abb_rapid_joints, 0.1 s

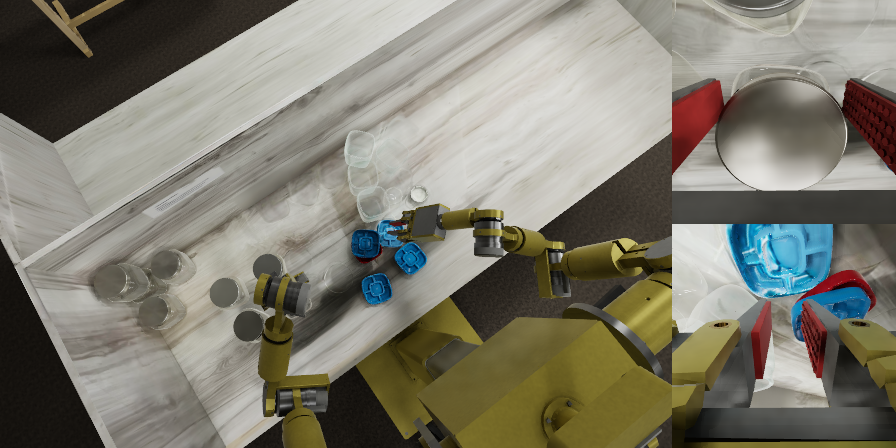R joints -85 98 -145 118 -6 -98 12, 432 -97 92, 36 36 -86, -66 75 4, 21. L joints -122 -93 128 -101 -22 125 -46, 456 274 122, 2 -3 -100, -2 -100 3, 76. Camera 333 186 1257, 18 -12 -98, -57 -82 0
T_ROB_R: MoveAbsJ [-84.5,98.3,-144.6,118.1,-5.5,-97.6,12.1], vmax, fine, tool0;
T_ROB_R: g_MoveTo 21.1;
T_ROB_L: MoveAbsJ [-121.8,-92.7,127.6,-101.3,-21.8,124.5,-46.4], vmax, fine, tool0;
T_ROB_L: g_MoveTo 75.8;

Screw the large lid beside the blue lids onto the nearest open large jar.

T_ROB_R: MoveAbsJ [-82.5,96.9,-142.5,119.1,-3.6,-101.8,14.0], vmax, fine, tool0;
T_ROB_R: g_MoveTo 20.9;
T_ROB_L: MoveAbsJ [-121.1,-92.4,127.9,-100.9,-21.5,123.7,-46.0], vmax, fine, tool0;
T_ROB_L: g_MoveTo 65.2;
